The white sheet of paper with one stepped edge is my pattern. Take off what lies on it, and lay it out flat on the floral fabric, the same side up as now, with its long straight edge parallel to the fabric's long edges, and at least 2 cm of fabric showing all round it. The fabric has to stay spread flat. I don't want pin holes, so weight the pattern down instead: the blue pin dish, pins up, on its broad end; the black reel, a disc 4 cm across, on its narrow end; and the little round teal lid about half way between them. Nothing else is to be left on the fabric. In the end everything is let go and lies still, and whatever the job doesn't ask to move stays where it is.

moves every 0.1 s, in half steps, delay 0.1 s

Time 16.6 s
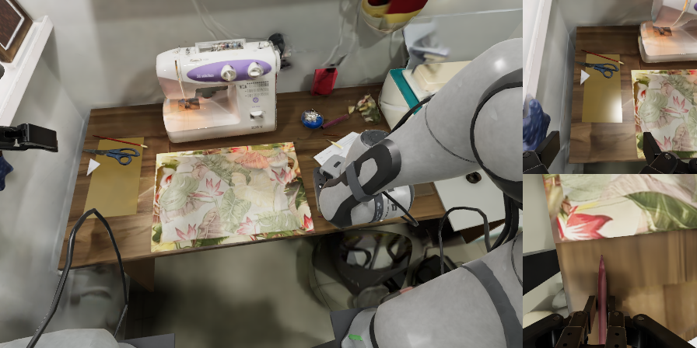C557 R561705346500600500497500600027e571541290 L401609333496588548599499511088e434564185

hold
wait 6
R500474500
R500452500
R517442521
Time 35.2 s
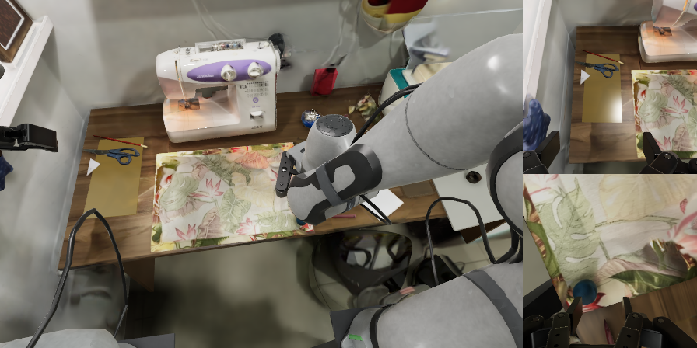C557 R538694350500600501522499598048e567539283 L401609333496588548599499511088e434564185

R547494575496514500500
R549500581496516500482
R548508587496516500482
R546512587494514500485
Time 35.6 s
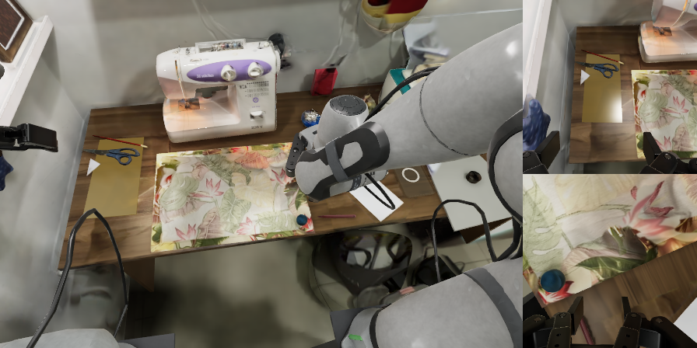C557 R545691361499600502531498595035e569539285 L401609333496588548599499511088e434564185

R546514587494514500495
R546516589494514500500
R544516589494516500500
R544516589494516500500
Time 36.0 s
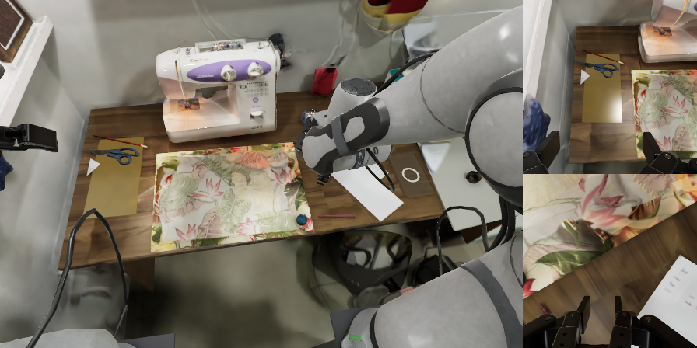C557 R551691372500600502538498592030e569541292 L401609333496588548599499511088e434564185

R544516591496516500500
R542516589496516500500
R542516589496518502500
R542516589494518502500
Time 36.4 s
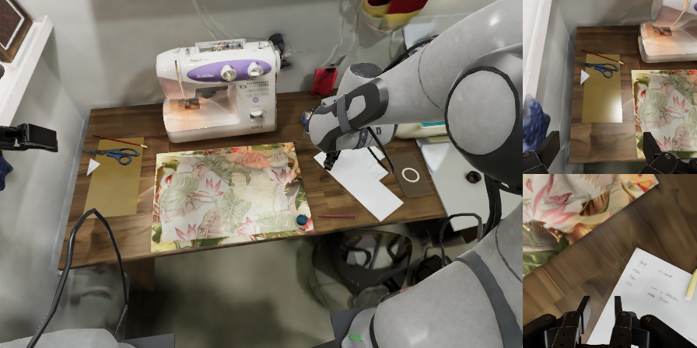C557 R559690387500600502547498588030e570545300 L401609333496588548599499511088e434564185

R542516589494518502500
R542516589494518500500
R539518583496516500500
R533518574496516500500
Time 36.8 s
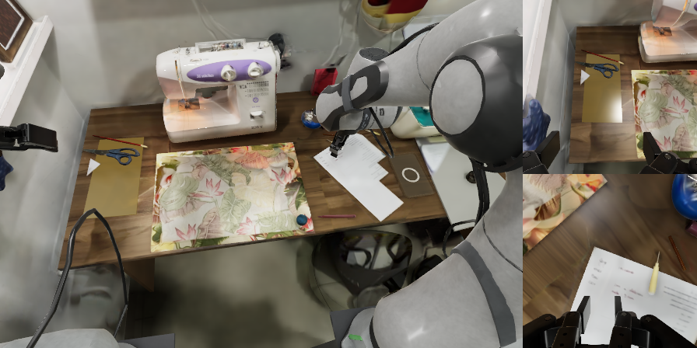C557 R565690398500600502553498585030e571548306 L401609333496588548599499511088e434564185

R526518562496514502500
R517518543494512502500
R514518535496510500500
R510516529496508500500
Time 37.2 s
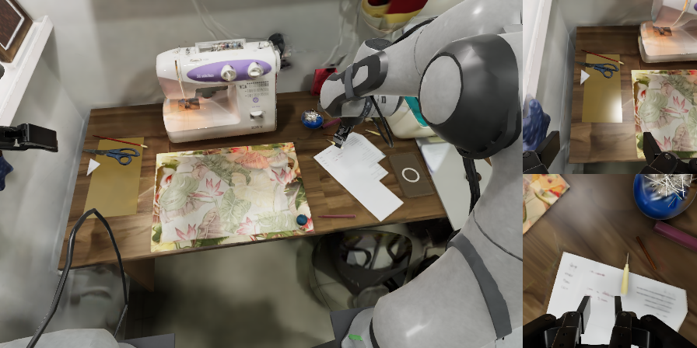C557 R570691407500600502558499581030e571552312 L401609333496588548599499511088e434564185

R510514527496508500500
R510514523496508500500
R511514521496508500500
R511514521496508502500
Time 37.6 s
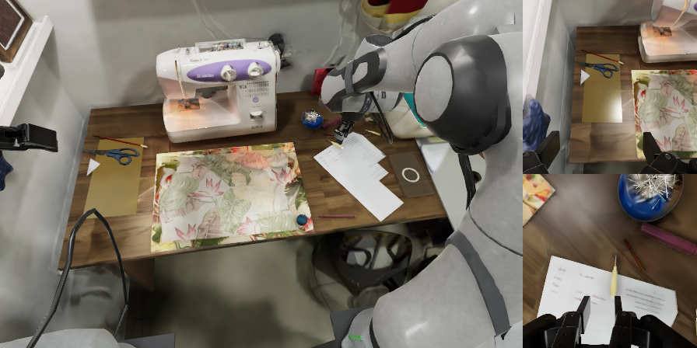C557 R571691410500600502560498580030e572553314 L401609333496588548599499511088e434564185

R509514519496508502500
R507514517496506502500
R505516510496504500500
R502516506496504500500
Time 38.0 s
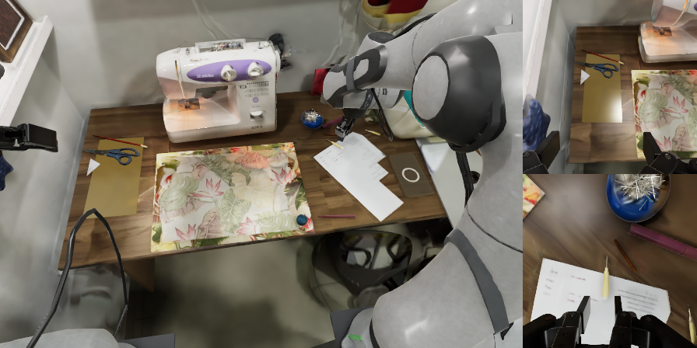C557 R572690413500600502561499579030e572554316 L401609333496588548599499511088e434564185

R500516502
R500514500
R500514500
R500512500
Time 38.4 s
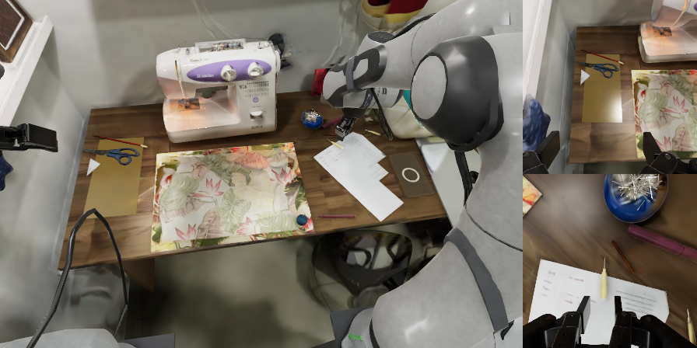C557 R572691413500600501562499579030e572555316 L401609333496588548599499511088e434564185

R500512500
R500510502
R498506502
hold
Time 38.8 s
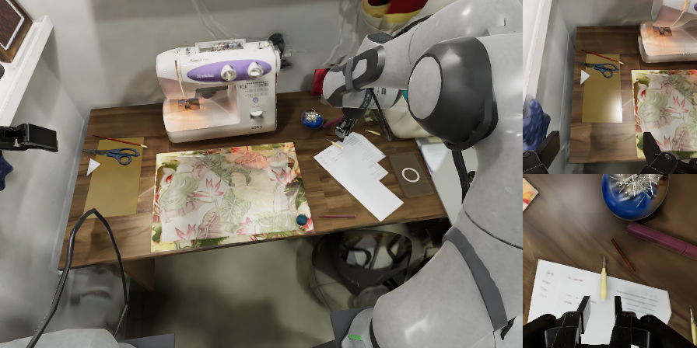C557 R573693413500600500563500578030e572556317 L401609333496588548599499511088e434564185

hold
R500496498
R500496498
R502496498
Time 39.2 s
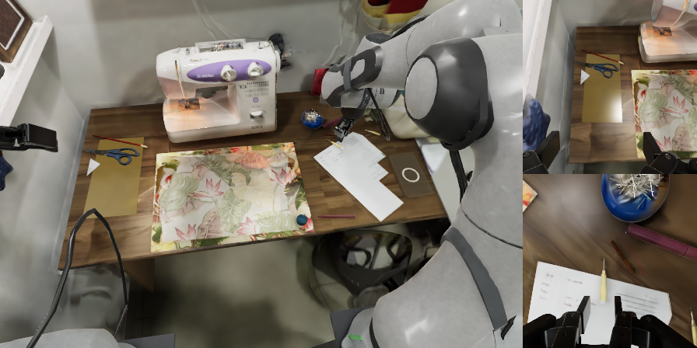C557 R573693413500600500563500578030e571557318 L401609333496588548599499511088e434564185

R500498498
R500498498
R500498496
R500498498
R498514496500502500500
R498530494
R498530494
R498538496500504500500
R498540500
R498540502
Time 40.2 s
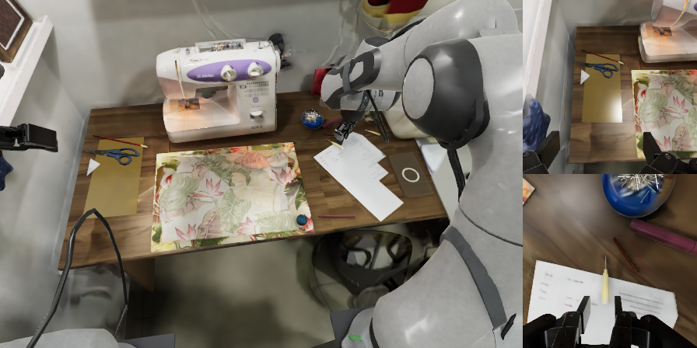C557 R573696412500600498564502577030e571558319 L401609333496588548599499511088e434564185

R497538508
R497530510506502500500
R495528512506502500500
R495528512506502500500
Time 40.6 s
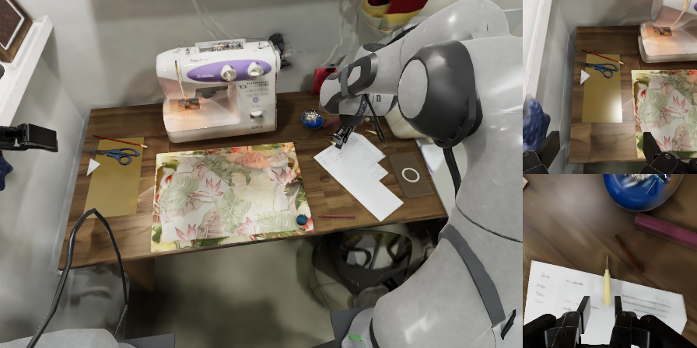C557 R573700411500600497564502576030e571559321 L401609333496588548599499511088e434564185

R495528512506500500500
R495530512506500500500
R495526514506500500500
R495522514506500500500
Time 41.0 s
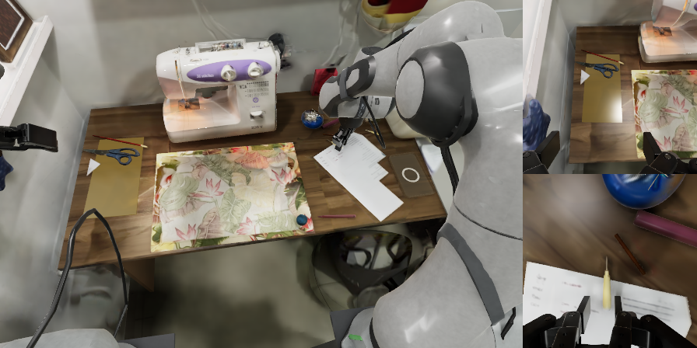C557 R573702411500600497565502576030e571560322 L401609333496588548599499511088e434564185

R495516514506500500500
R495512516506500500500
R493510516506500500500
R493510516506500500500
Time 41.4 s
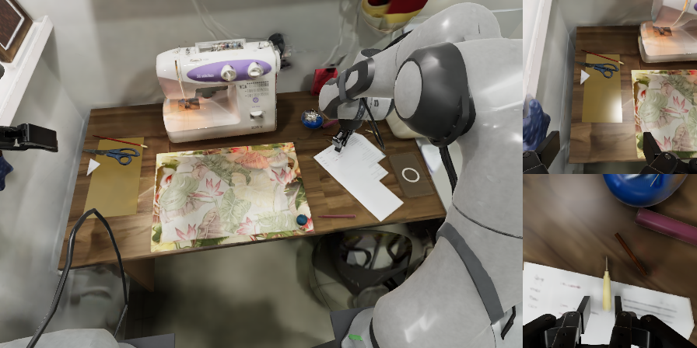C557 R573703411500600497565502576030e571561322 L401609333496588548599499511088e434564185

R495510512
R497508508
R500506504
hold
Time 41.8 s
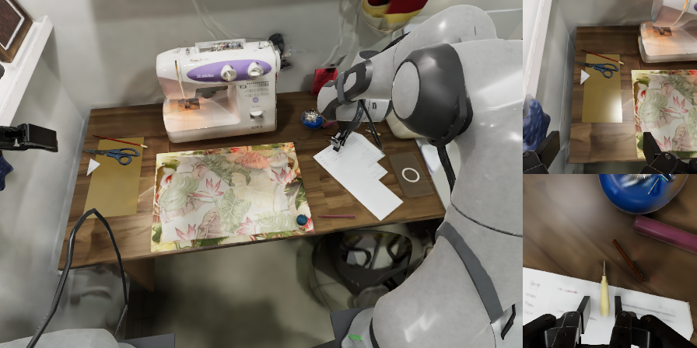C557 R572704412500600499565500576030e570561323 L401609333496588548599499511088e434564185

hold
hold
hold
hold
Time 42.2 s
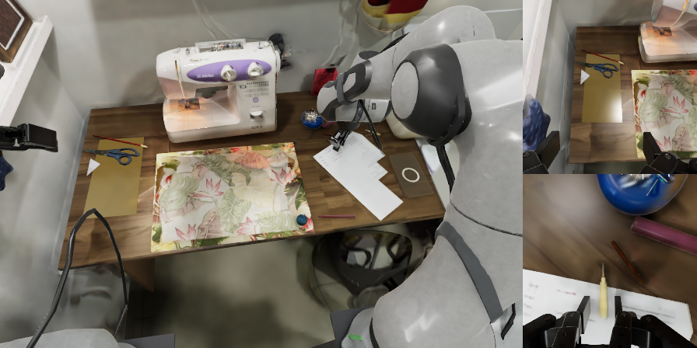C557 R572704413500600499565500576030e570562323 L401609333496588548599499511088e434564185

hold
hold
hold
hold
hold
